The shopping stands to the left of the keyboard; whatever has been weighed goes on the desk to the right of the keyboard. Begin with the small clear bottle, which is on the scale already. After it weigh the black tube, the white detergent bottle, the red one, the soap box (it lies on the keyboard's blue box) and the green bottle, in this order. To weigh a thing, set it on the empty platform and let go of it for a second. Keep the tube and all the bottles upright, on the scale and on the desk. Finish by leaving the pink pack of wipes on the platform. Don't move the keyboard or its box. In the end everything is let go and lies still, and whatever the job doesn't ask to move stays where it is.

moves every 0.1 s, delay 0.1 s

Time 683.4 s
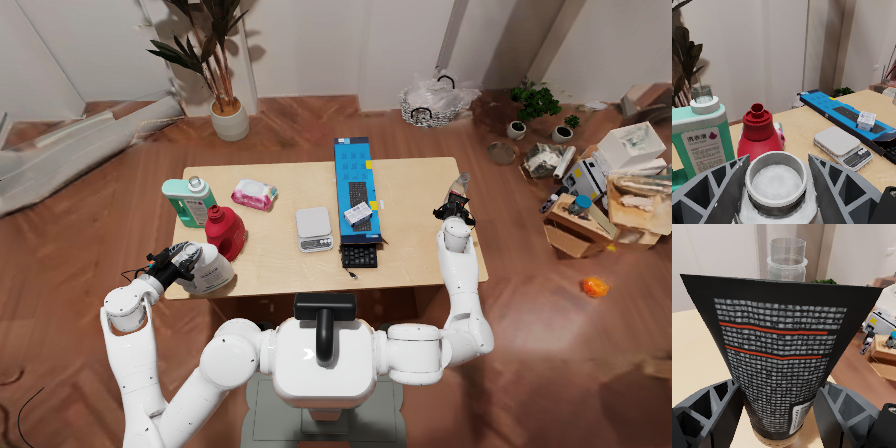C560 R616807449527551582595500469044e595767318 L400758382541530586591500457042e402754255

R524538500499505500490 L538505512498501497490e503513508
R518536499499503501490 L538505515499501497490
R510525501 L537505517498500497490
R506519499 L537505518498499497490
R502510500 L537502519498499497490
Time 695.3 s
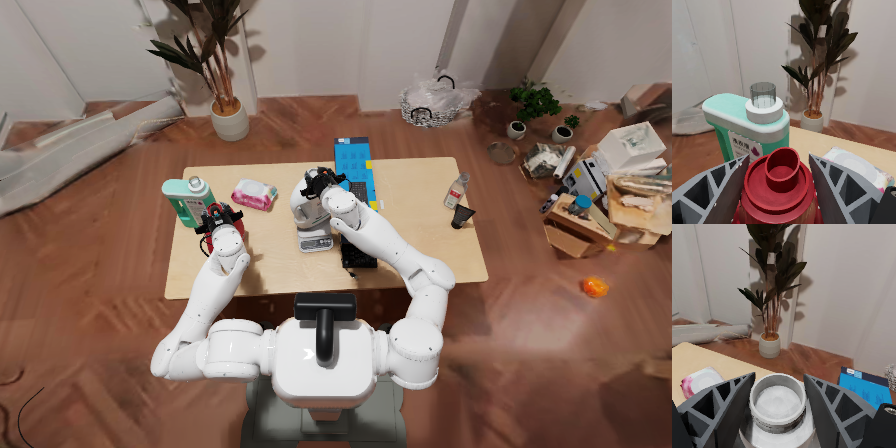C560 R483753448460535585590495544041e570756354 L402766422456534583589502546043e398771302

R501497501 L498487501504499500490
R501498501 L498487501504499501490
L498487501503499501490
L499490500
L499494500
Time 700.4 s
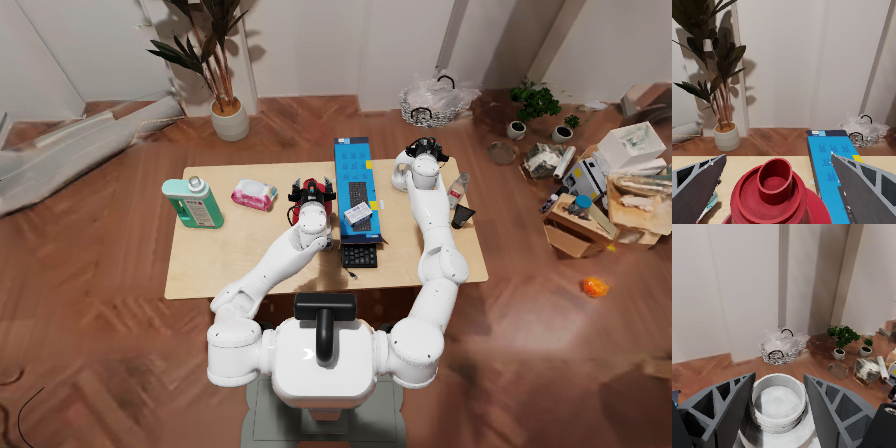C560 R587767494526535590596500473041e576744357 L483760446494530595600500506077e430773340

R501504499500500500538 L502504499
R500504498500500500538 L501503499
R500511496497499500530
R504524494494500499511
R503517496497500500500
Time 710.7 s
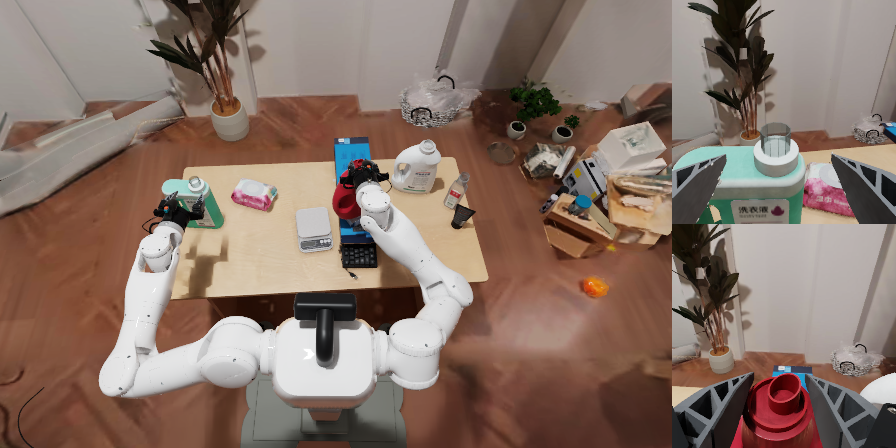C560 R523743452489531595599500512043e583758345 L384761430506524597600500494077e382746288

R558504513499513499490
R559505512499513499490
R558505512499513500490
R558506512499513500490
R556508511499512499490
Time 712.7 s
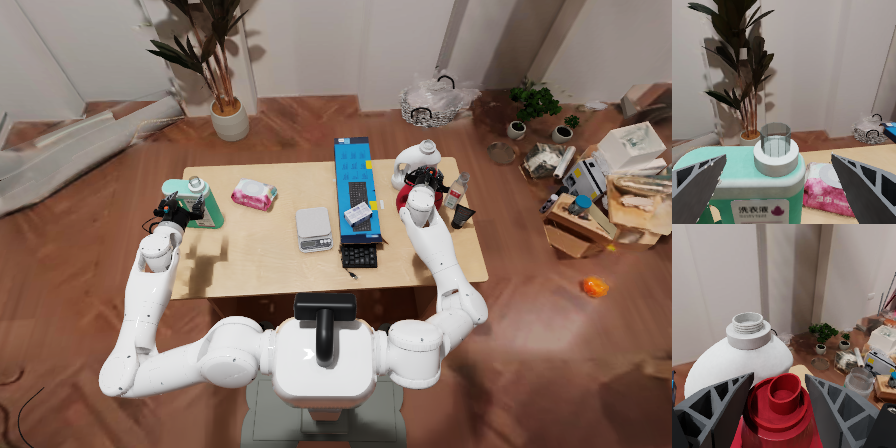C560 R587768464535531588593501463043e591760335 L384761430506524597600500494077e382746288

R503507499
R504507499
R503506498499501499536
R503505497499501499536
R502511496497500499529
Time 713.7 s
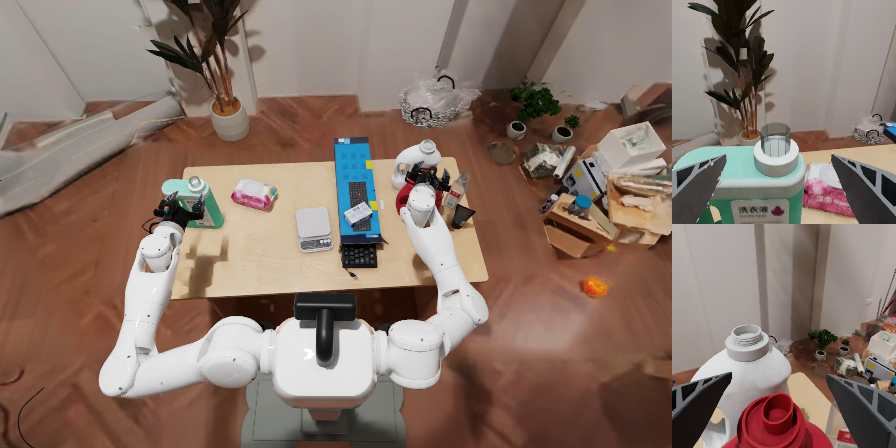C560 R587766464536528589593501462077e591760334 L384761430506524597600500494077e382746288

R501510499
R500506499
R500503499
R500502499
hold
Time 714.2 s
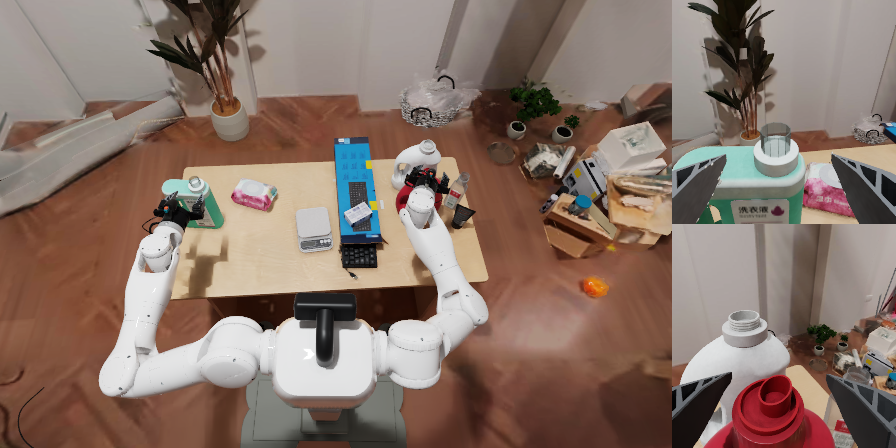C560 R588769464536530588593500462077e592761333 L384761430506524597600500494077e382746288

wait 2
R497496492
R494493484
R485493478500500501500
R479495475499501502500
R467506478497503503505
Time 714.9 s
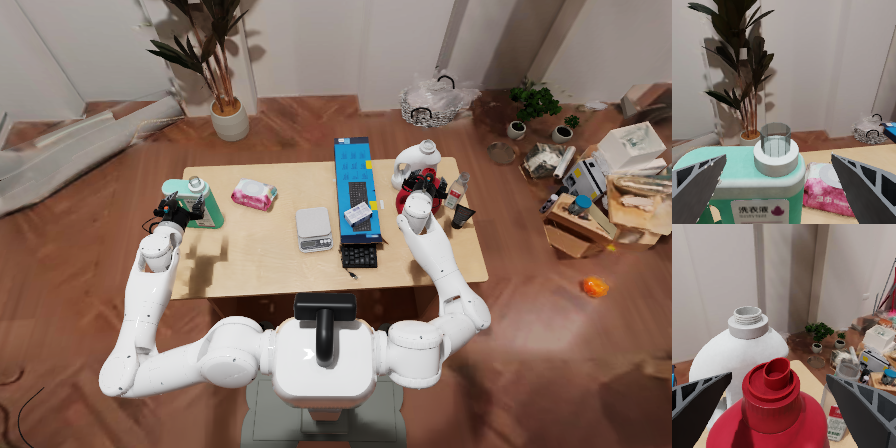C560 R583768455537532587592500461077e590763332 L384761430506524597600500494077e382746288

R459515482496506504505
R448528487493507505500
R444535491492508506500
R443538493492510507500e434524515
R444538493491511507500e428520512
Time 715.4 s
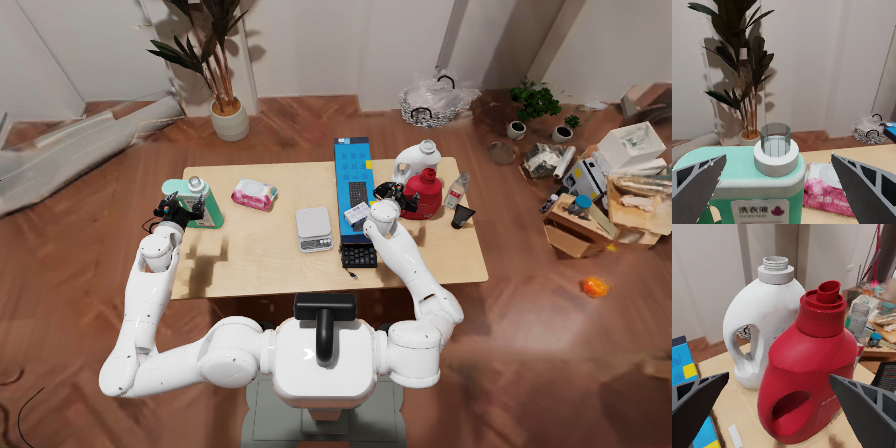C560 R561780449546544577585502448082e574771336 L384761430506524597600500494077e382746288

R443541492490511508500
R445539492490512508500
R445538492491510506500e434496507
R445537493492509505500e434491504
R451537491492508506500
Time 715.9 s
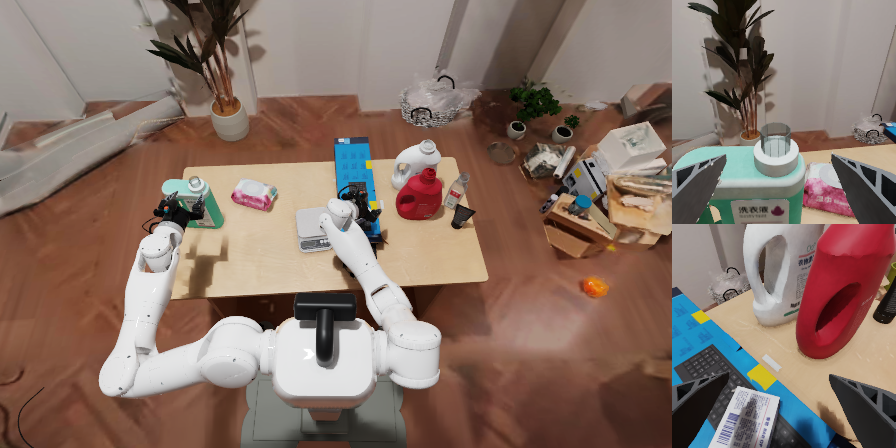C560 R533800445554561558573502431082e541774342 L384761430506524597600500494077e382746288

R459529493494507504500
R473519496496505502500
R482512498497502501500
R493506499e489496499
R498501500e494500497
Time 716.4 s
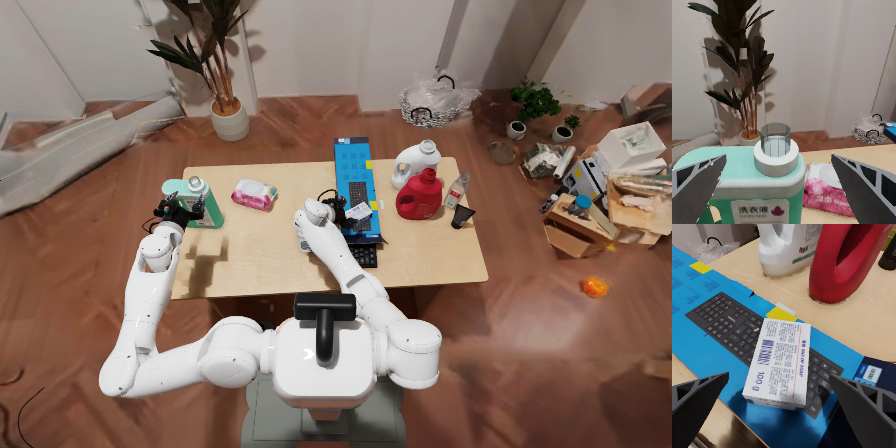C560 R517811442555568548566499425082e525767346 L384761430506524597600500494077e382746288

R499502499
hold
hold
R502508502
R506515504
R512519507
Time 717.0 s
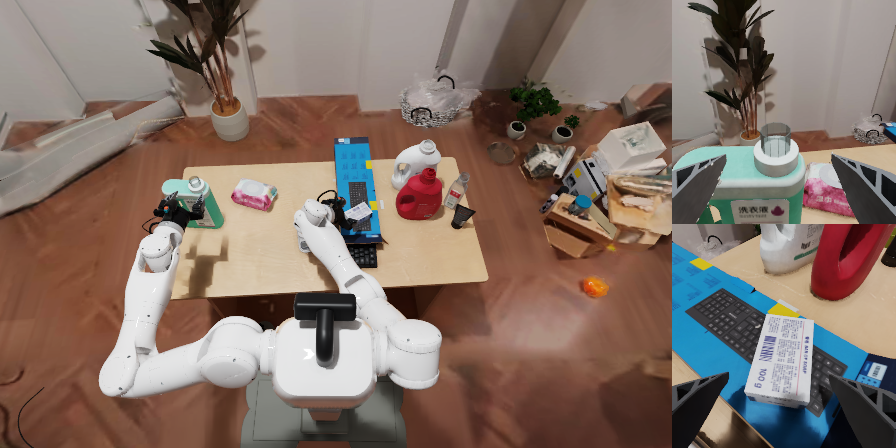C560 R517814443555568548566500425082e524767345 L384761430506524597600500494077e382746288

R516520511
R515517510
R512513509
R508508506
R505504503
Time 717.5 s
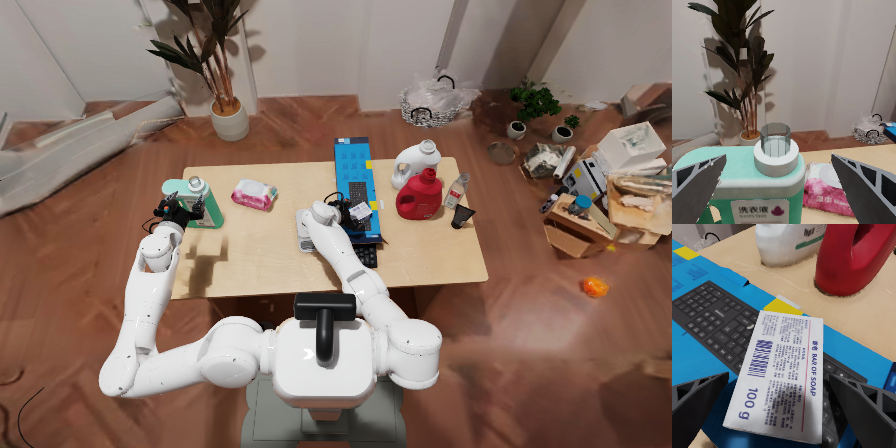C560 R523823447555568548566499425082e525764348 L384761430506524597600500494077e382746288

R503502502501501501460
R503501502501501501460
R502501501500501500460
R501501501500501500460
R500501500500500500460
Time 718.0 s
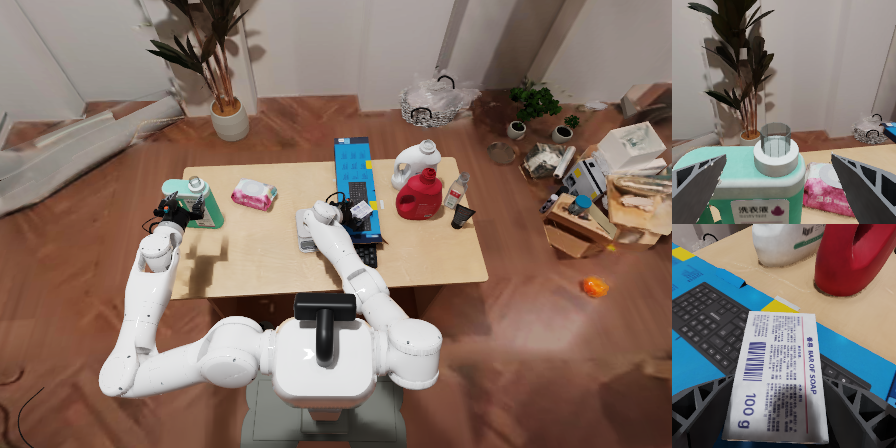C560 R524823448555568548565500424060e525764349 L384761430506524597600500494077e382746288

R500501500500500500460
R500495500
R500489500
R500479501
R500472501
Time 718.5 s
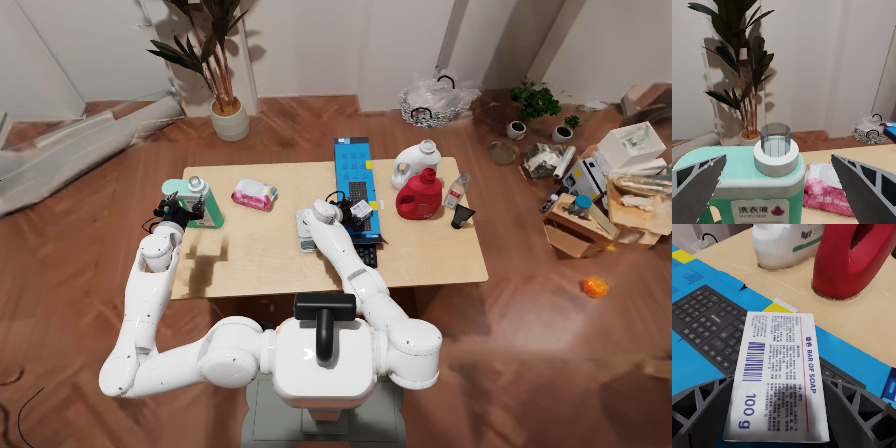C560 R524820448556568547565499424059e525764349 L384761430506524597600500494077e382746288

R500477502
R500484502
R501492501
R501496501
hold
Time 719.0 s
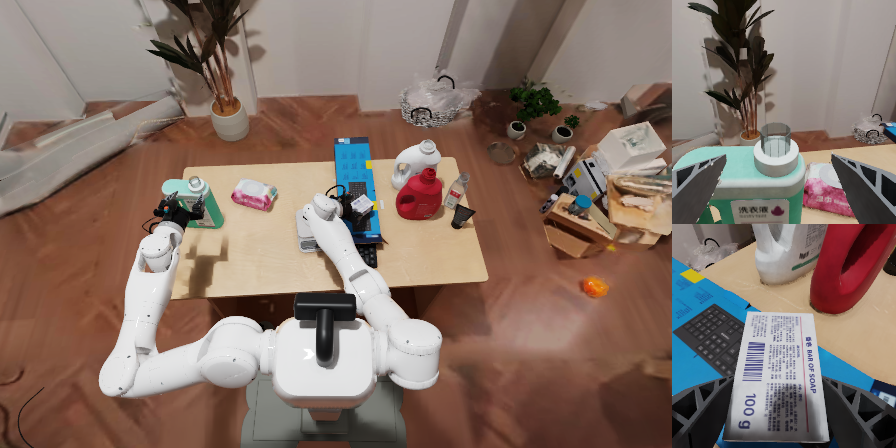C560 R524812448555568548566500424059e526765348 L384761430506524597600500494077e382746288

hold
hold
R494499499500495500490
R488499498500489500490
R481500496500483500490
R477499495501480500490
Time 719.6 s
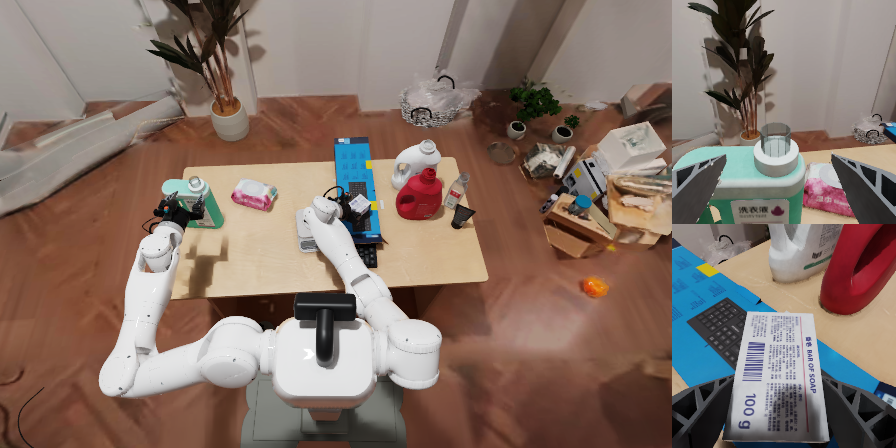C560 R521812447550568553574499432059e528769345 L384761430506524597600500494077e382746288

R474499494501478501490
R473499494500476501490
R473498494501475500490e514516482
R472498494501475500490e515513485
R473500492500476501490
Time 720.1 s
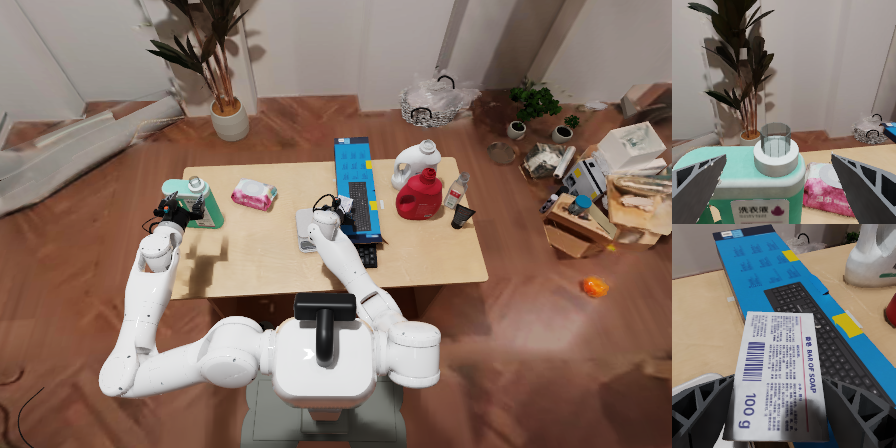C560 R506812445521569570596500471059e537778337 L384761430506524597600500494077e382746288

R474498493501476500490
R473499493501476499490
R473500493501476499490
R474504494501477500490
R475508494501477500490
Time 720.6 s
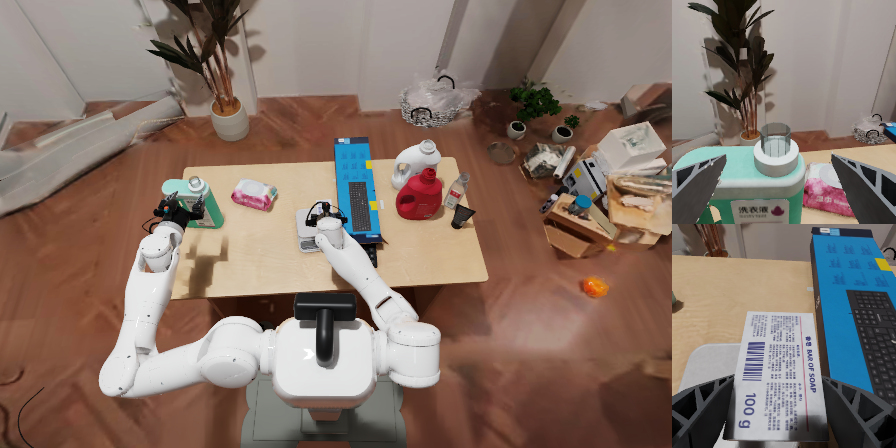C560 R491813441488568572599501516059e549779336 L384761430506524597600500494077e382746288

R481514495500481499490e524487514
R488519497500486498490e518488513
R494517499501492499490
R498514500501496499490
R499509500
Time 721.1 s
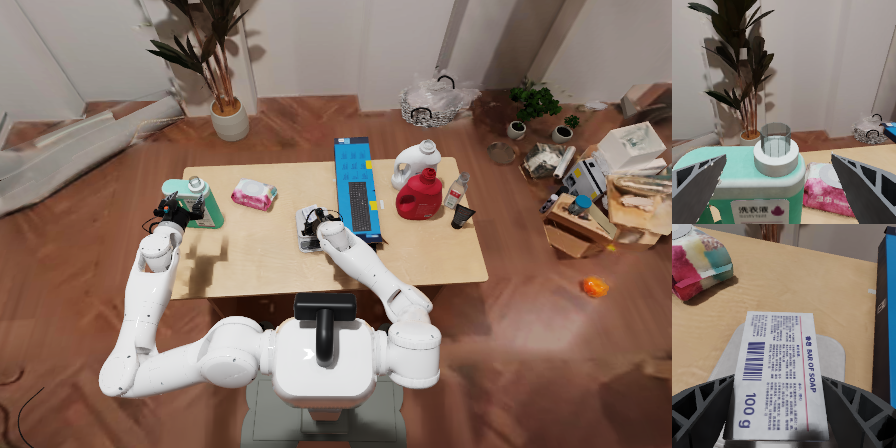C560 R483821439469568567591500542059e558775340 L384761430506524597600500494077e382746288

R500504501
R500502501
R500502501
R500501500500500500525
R500501499500500500525
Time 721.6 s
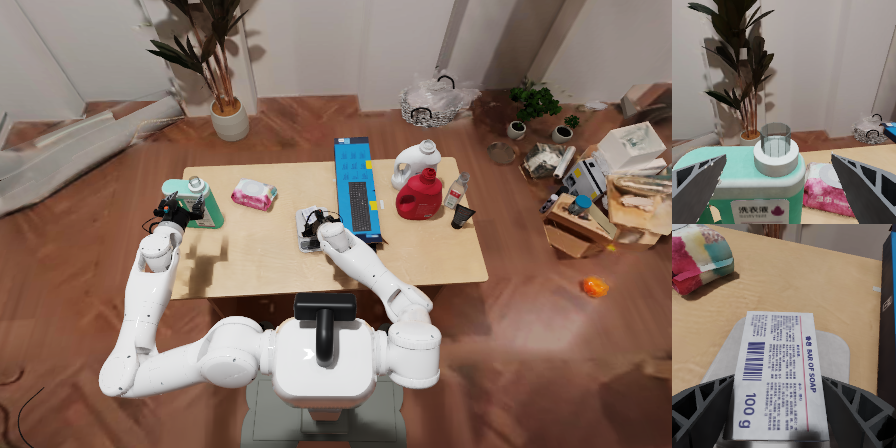C560 R483822439469568567591500542061e558775340 L384761430506524597600500494077e382746288

R500500499500500500520e503497503
Re503497504
hold
hold
hold
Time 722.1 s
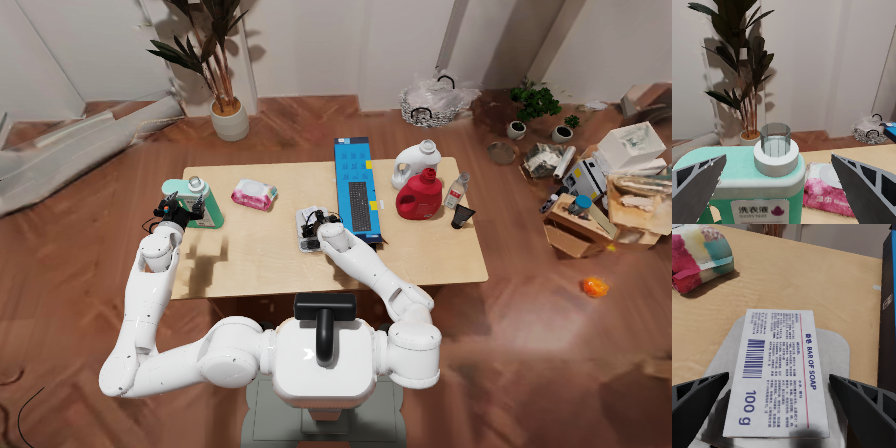C560 R483823439469568566591500542082e559774341 L384761430506524597600500494077e382746288

R503490494
R506481488
R506477485
R506477484500501500500
R505482487
R503486490e511496501
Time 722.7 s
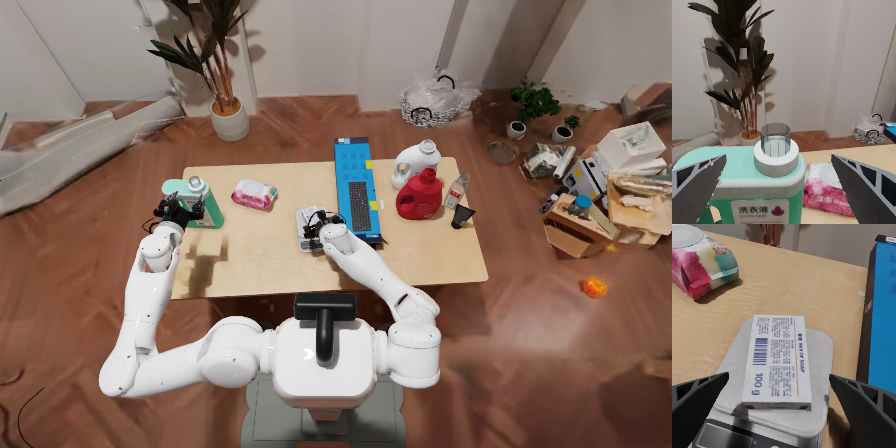C560 R486813433470568567591499542082e563776338 L384761430506524597600500494077e382746288

R502494495e510494504
R501497500
hold
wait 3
R498508504 L499504509
R495515508 L499508517500499500500
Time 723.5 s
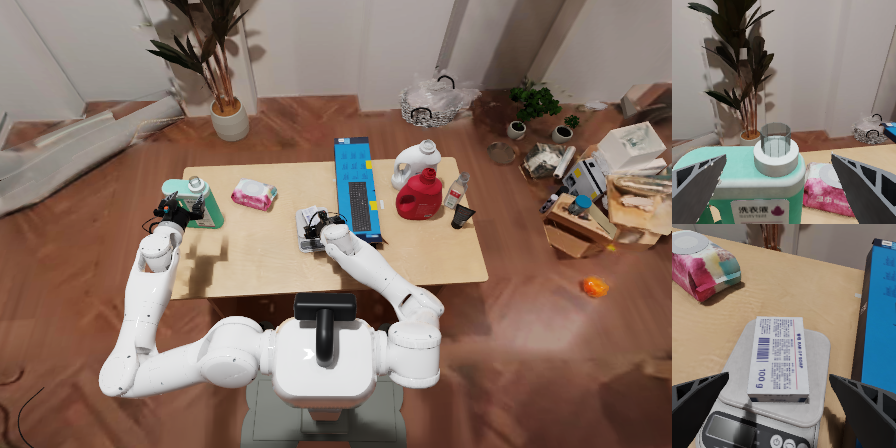C560 R486811431470568567591500541082e565774338 L384761431506524597600500494077e382746290

R494521513 L498510525500498500500
R492523517 L500509531
R494520516 L500507532
R495515513 L499503531
R496509509 L500502525
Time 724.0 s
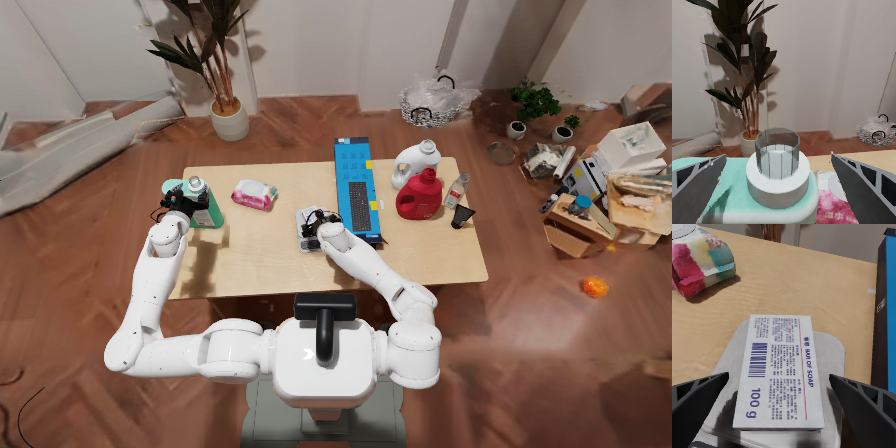C560 R483820438470568567591500542082e561773342 L384767444504525597600500496077e381746302

R498506505 L501501521
R499504502500500500460 L501500514
R499503502500500500460 L501500508
R499502501500500500460e500496504 L500500504500499500460
R499501500499500500460 L500501503500499500460
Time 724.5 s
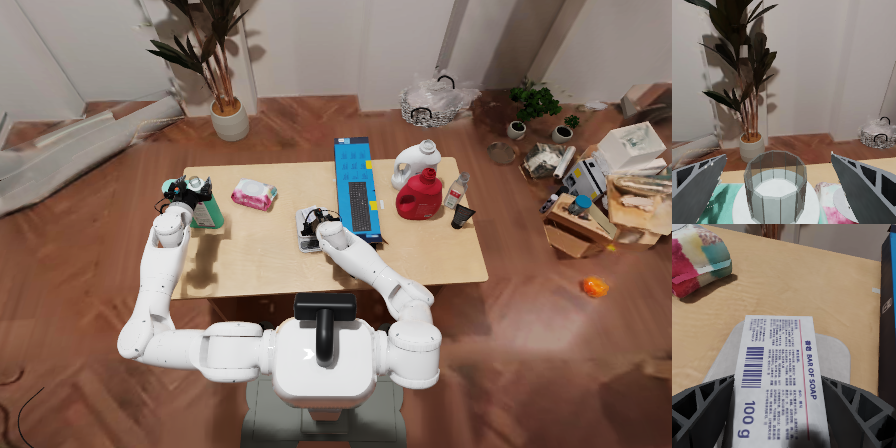C560 R482822440470568567591500541059e559772343 L384768452504524597600500496070e384751310

R500501500499500500460 L500501502500500500460
R501501500500500500460 L500501501500500500460
R501496500 L500500500500500500466
R500490500 L500500500500500500466
R499479501 L500501500500500500466
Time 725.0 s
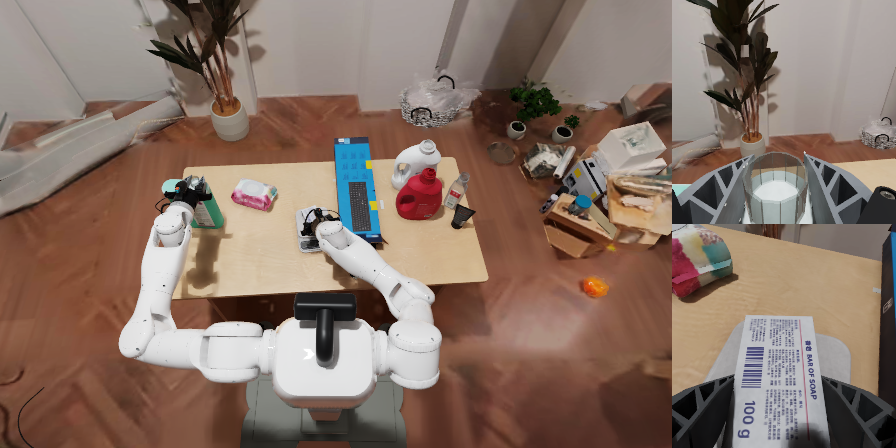C560 R482822440470568566591500542059e559771344 L384768452503524597600500497035e385751310

R499471501
R499474502 L498497500
R499482502 L496494500500500498490
R500491501 L490491501500500496490
R500495501 L484489501500500494490
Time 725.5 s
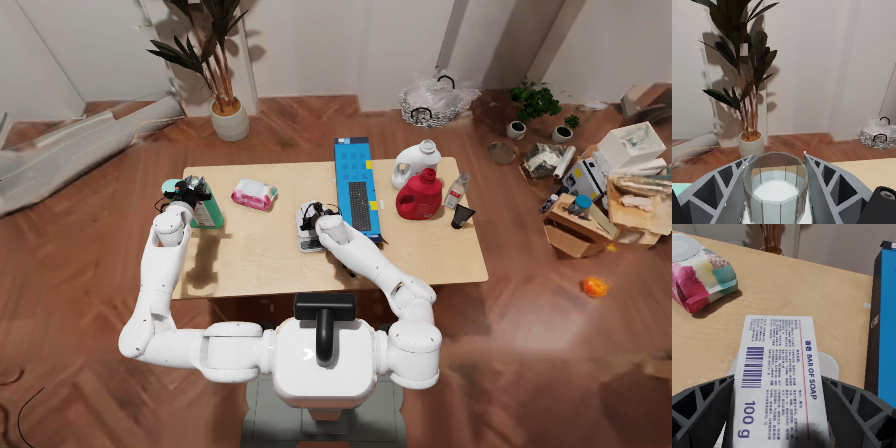C560 R482812440470568566591500542059e560770345 L384768452505525597600498496035e385751310

R500497500e504494505 L479487501501499493490
R500498500e505493506 L478487501501499493490
R500497501 L478487501501499494490
L478487501501499493490
L480485501501499494490
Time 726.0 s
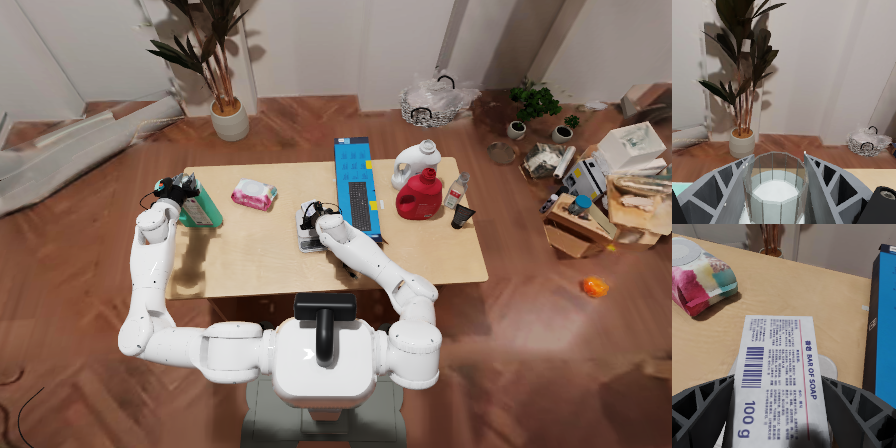C560 R482812440470568567591500542059e561769346 L376765452508525596599485495035e384750312

L482484501501498496490
L487482501502499497490
Re504494505 L489479501
Re504493505 L492477501
L495473502503499500490
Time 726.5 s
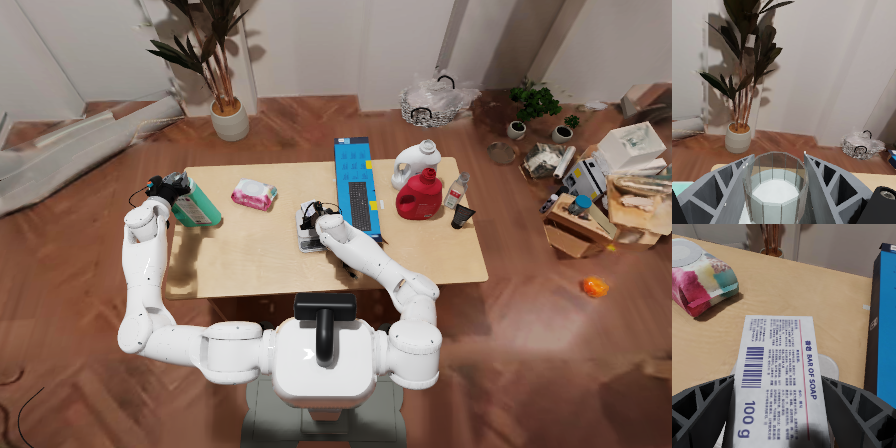C560 R482811440470568567591500542059e562768347 L371764452510527596598479496035e384749314

L496474502504499500490
L497475502505500501490
L497475503505500501490
L497475503505500500490
L498475503505500500490
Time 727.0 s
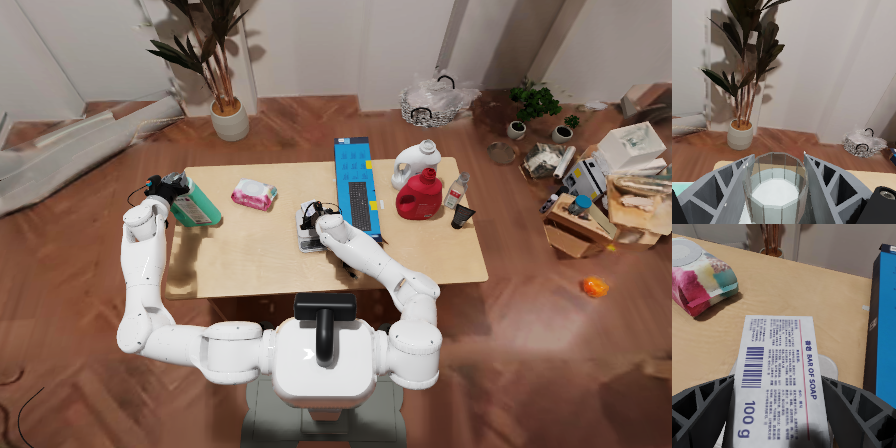C560 R482811440470568567591500542059e562767348 L370764452509529595598479497035e384748314

L498475503505500500490
L498478502505500501490
L499483502504500501490
L499488501
L499492501
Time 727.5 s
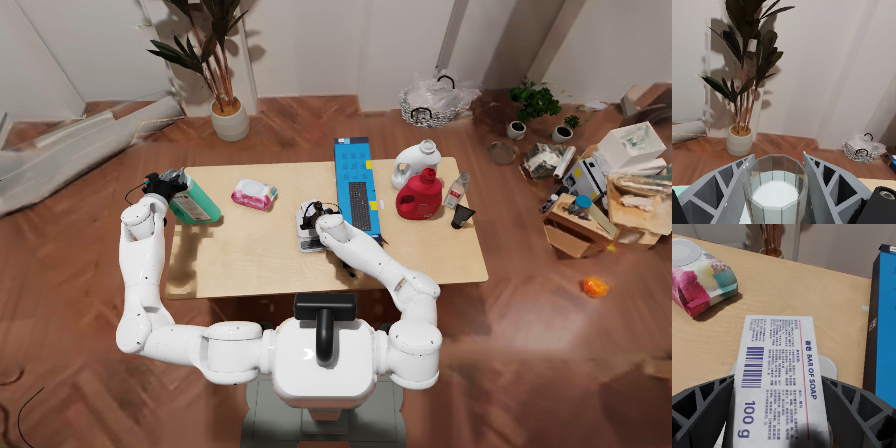C560 R482811440470568567591500542059e562767348 L370759452509526596598479497035e384747314

L499494501
L500496501
L499498500
hold
hold
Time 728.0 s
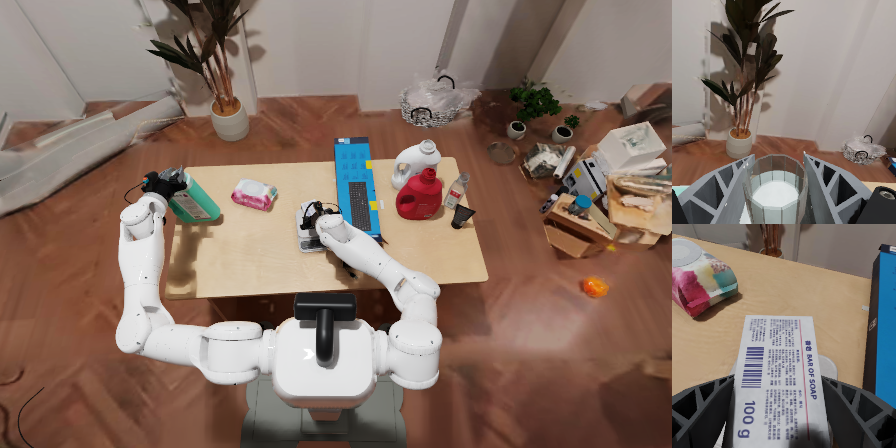C560 R482811440470568567591500542059e563767347 L370758453509525597598479496035e384747314

hold
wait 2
R512500494500502500490 L502499500
R525500489500504500490 L503497500
R541502482500506500490 L506495500
R551501476500507500490 L508494499
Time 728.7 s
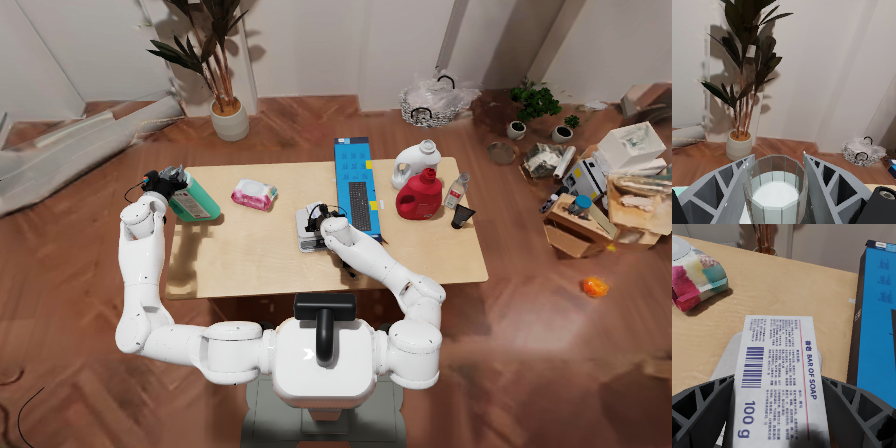C560 R490811437473568568593500538059e568768344 L370756453508524597598480496035e383747314

R557501473499508500490 L514492498499499499490
R559499472500509500490 L517491498
R560499472500509500490 L525491498499500500490
R560501471500509500490 L528491498499499500490
R561500472500509500490 L535491498500499500490
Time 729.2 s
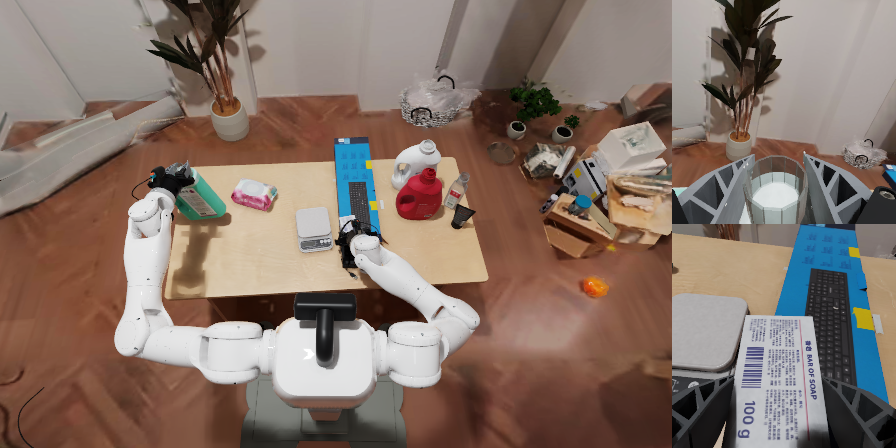C560 R523811421485568572598500521059e592766324 L380749452505524597598480500035e384748312

R561501471500509500490e536481457 L540492498500499499490
R562500472500509500490e534475457 L548496498499499499490
R561500471500509500490 L553498497499499500490
R558504474500508499490 L559501497499499500490
R553511474499507499490 L563503498500499500490
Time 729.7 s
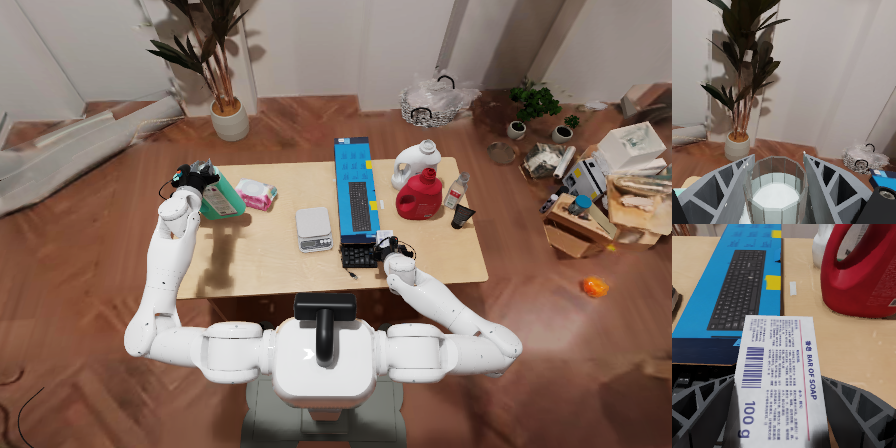C560 R554812407496568574600501504059e609753305 L401745451500524597598479505035e388755315

R546522478499506499490 L565503498500499500490
R539529481499505499490 L564502498500499500490
R530534486499504499490 L564500498500499500490
R521536490499503498490e496511491 L564500498e536524525
R511529493e495516492 L565500498500500501490e539522525
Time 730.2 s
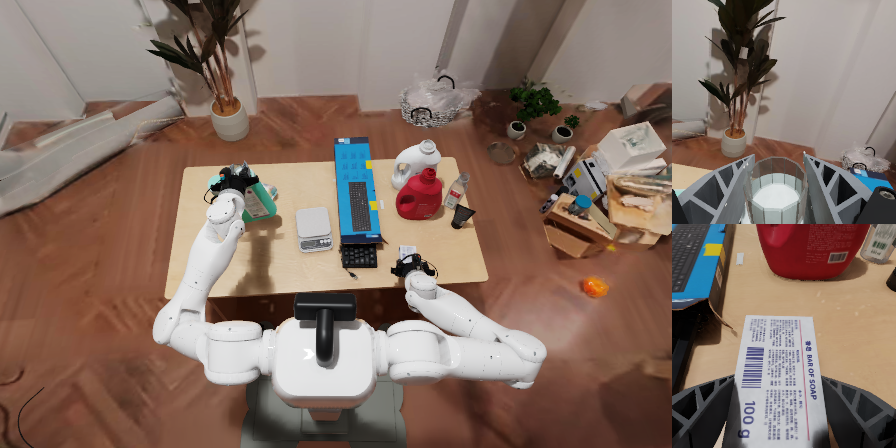C560 R572825398503568573600500496059e614742299 L430746449495524597597479510035e401765324

R506520496 L565501497500499500490
R504510500 L566501497500500501490
R502507499 L566501497500500501490
R501504499 L561503497500499501490
R501504499 L557506497
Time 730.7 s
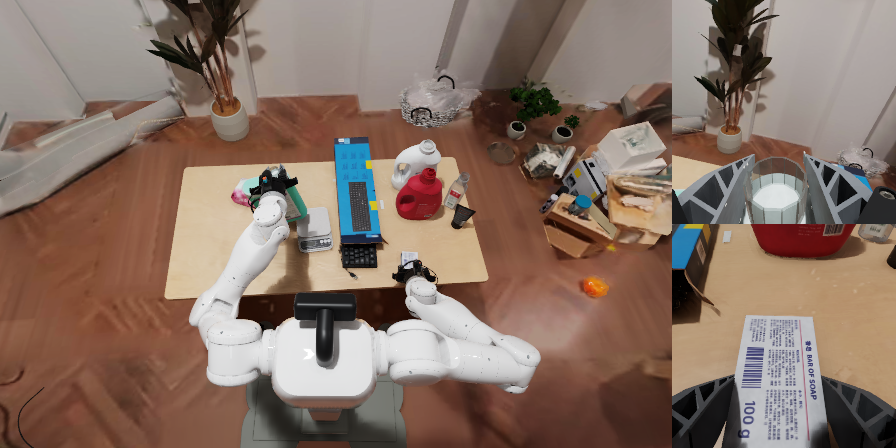C560 R573831398504568573600500495059e613746297 L455746448490524596596478515035e418772334

R501502499500500500525 L548510497500500502490
R500501498500500500525 L541511497
R500501499500500500520 L533513497
L529512497499501503490e522507499
L524511499499500505490e521506500
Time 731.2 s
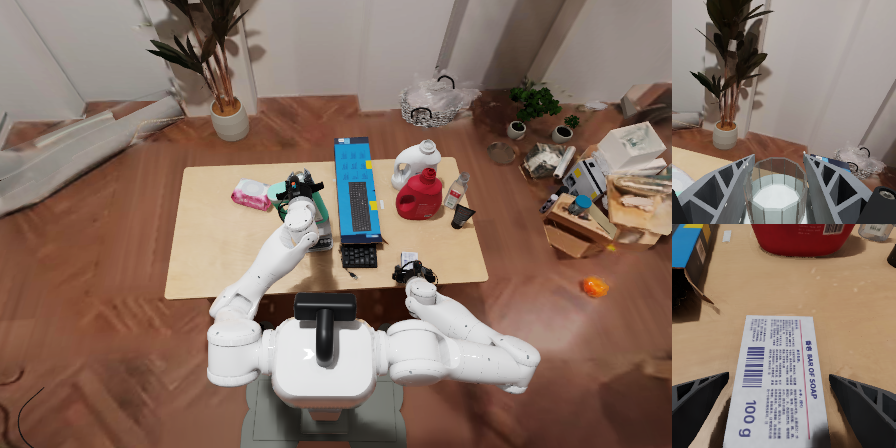C560 R573831397504568573600500495082e613746297 L473751447487524596596478518035e431774339

L524514499499501506490
L525514499498502508490
L527509500498502509490
L529511500498502510490
L529512500497502510490
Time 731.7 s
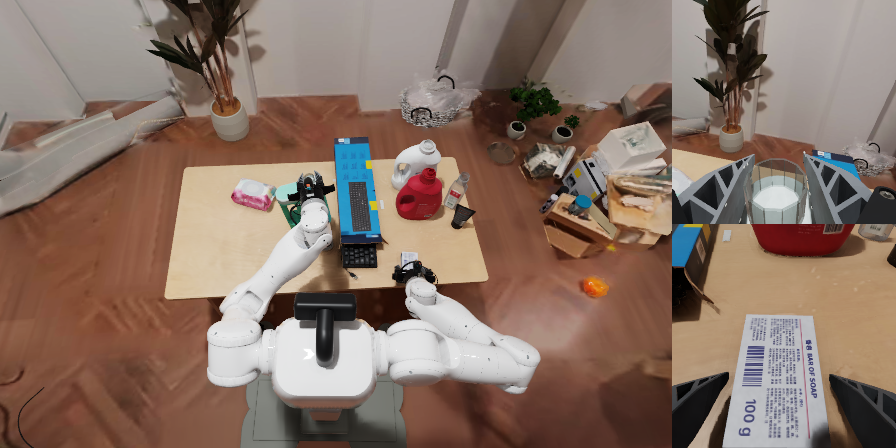C560 R573831397504568573600500495082e613746297 L481755448485524596597487519035e437775340

L527513499497502509490e521502501
L525513498497502508490e521503499
L520513497497502507490
L517513497497502506490
L514511495498502504540
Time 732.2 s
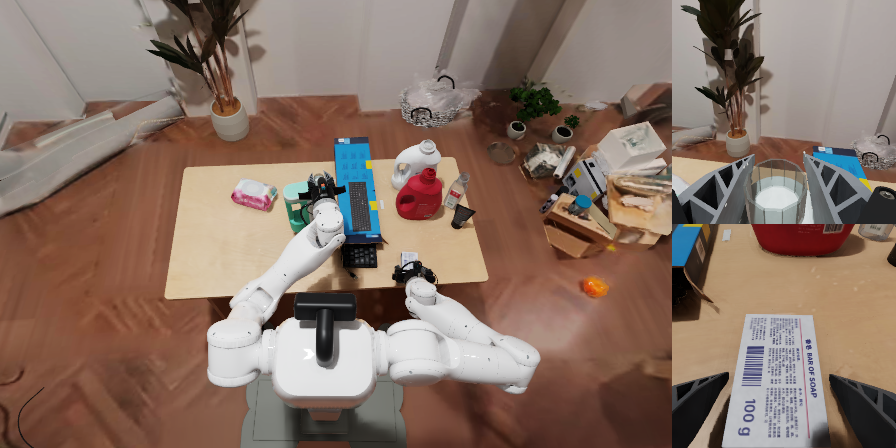C560 R573831397504568573600500495082e612746297 L488757450483523596598496519035e444774342

L512510494498502503540
L510512494497502504535
L509515494496501504515e508505494
L510515495497502504500e508505494
L511518495496502503500
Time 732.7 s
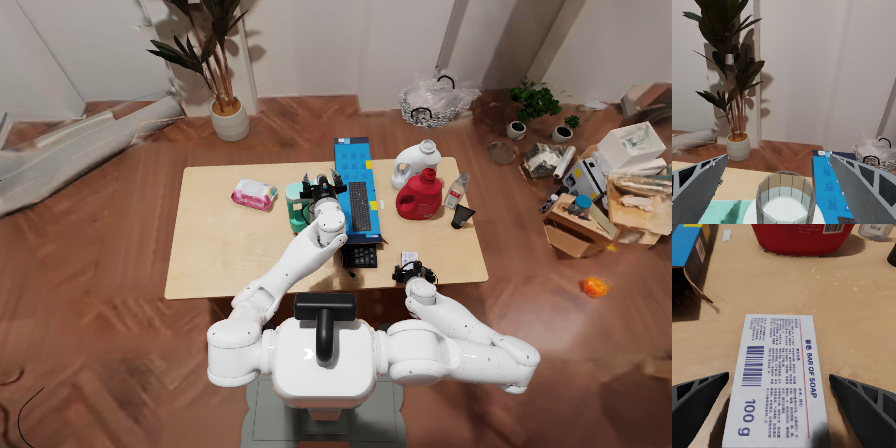C560 R573831397504568573600500495082e612746297 L489755450483522596598497518075e445774342

L505512496497501503500
L504506497
L502504498
L502502499
hold
